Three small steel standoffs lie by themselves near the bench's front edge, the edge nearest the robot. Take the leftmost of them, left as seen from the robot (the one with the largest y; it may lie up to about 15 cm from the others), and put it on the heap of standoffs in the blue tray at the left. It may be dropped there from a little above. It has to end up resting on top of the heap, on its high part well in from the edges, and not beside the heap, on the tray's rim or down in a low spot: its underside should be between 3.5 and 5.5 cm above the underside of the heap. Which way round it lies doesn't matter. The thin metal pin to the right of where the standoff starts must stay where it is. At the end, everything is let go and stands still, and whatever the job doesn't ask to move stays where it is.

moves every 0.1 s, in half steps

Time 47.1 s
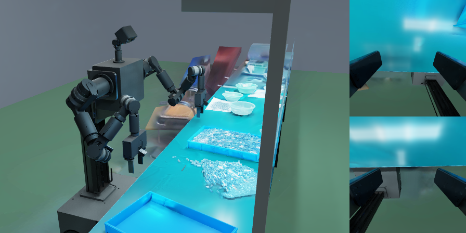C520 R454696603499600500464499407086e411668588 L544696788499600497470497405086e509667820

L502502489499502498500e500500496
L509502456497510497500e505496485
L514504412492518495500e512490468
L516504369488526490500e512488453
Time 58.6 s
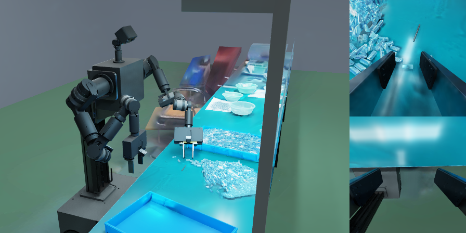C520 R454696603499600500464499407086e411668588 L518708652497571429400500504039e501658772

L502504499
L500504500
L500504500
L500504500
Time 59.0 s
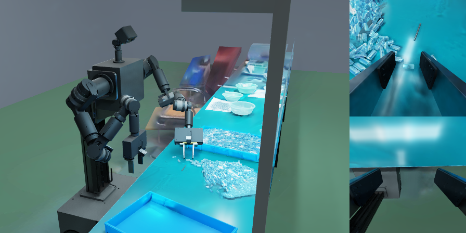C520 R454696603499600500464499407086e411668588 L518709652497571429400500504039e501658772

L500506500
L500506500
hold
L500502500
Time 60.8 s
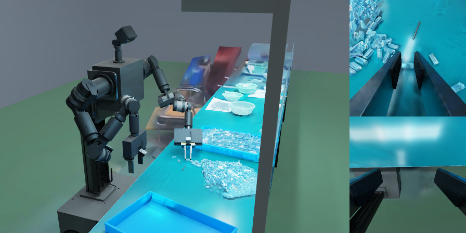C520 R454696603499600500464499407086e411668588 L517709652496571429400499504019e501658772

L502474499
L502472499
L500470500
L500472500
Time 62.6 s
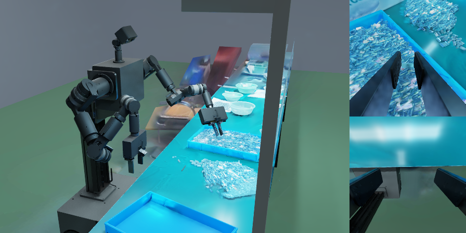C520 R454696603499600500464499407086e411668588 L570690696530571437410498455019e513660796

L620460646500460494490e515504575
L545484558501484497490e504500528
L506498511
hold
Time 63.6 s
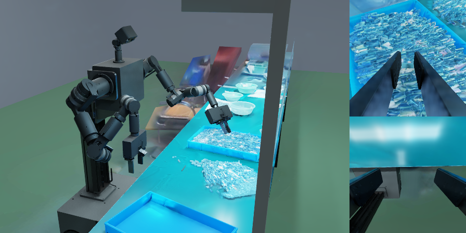C520 R454696603499600500464499407086e411668588 L580696709538571441417499445019e512664805

L497506499
hold
hold
hold
L500500500500500500518
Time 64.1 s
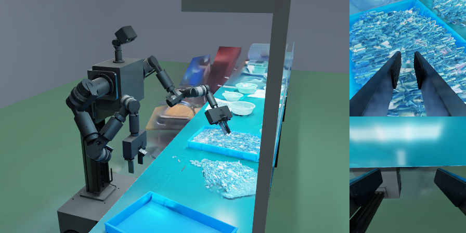C520 R454696603499600500464499407086e411668588 L580697709538571441417499445023e511664805

L500500500500500500518
L500500500500500500509
hold
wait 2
L500488500
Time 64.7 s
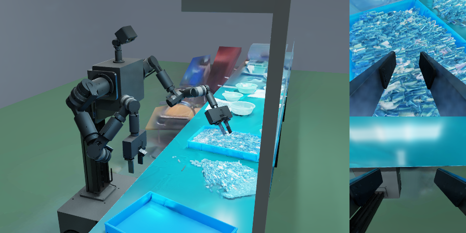C520 R454696603499600500464499407086e411668588 L580696709538571441417499445037e512664805

L501476502
L500472500
L500472500
L500472500
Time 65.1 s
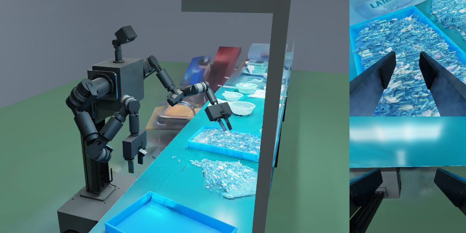C520 R454696603499600500464499407086e411668588 L579690709539571441416500445037e513662805

L500472500
L500470500
L500474500
L502484499
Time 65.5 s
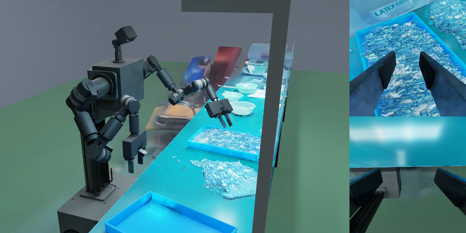C520 R454696603499600500464499407086e411668588 L579685709539571441416500445037e515660804

L502496499
hold
hold
hold
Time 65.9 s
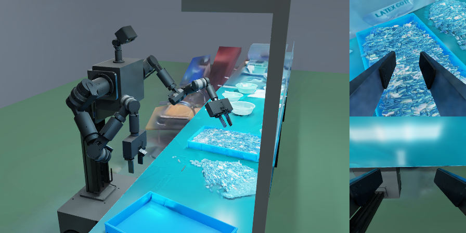C520 R454696603499600500464499407086e411668588 L580685709539571441416500445037e515660804

hold
hold
hold
hold
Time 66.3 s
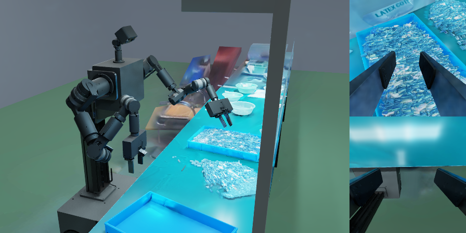C520 R454696603499600500464499407086e411668588 L580685709539571441416500445037e515660804

hold
hold
hold
hold
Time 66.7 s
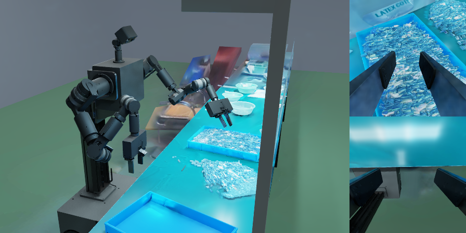C520 R454696603499600500464499407086e411668588 L580685709539571441416500445037e515660804

done
